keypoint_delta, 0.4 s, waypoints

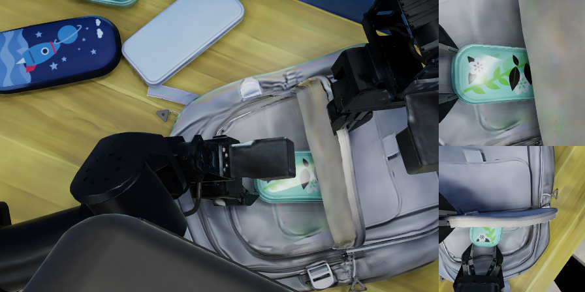R 152 693 146, -19 94 -27, -96 -23 -13, 6. L 42 843 92, 47 88 1, 1 0 -100, 47. Camera 914, 0 99 16, 100 0 0

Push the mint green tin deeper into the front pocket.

R500500500495499499506501501 L512501500501500504501500495
